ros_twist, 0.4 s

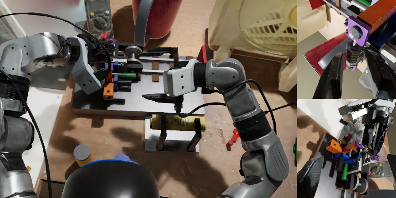R 325 -57 193, 21 90 -37, 75 10 66, 81. L 413 23 156, 44 -64 -63, 1 70 -71, 25. Camera -3 -2 716, 46 -10 -88, -5 -99 9

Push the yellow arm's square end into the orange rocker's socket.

right_twist: {linear: {x: 0.000, y: 0.000, z: 0.000}, angular: {x: 0.00, y: 0.00, z: 0.00}}
right_gripper: {position: 0.082}
left_twist: {linear: {x: -0.028, y: 0.043, z: 0.038}, angular: {x: 0.00, y: 0.00, z: 0.00}}
left_gripper: {position: 0.038}
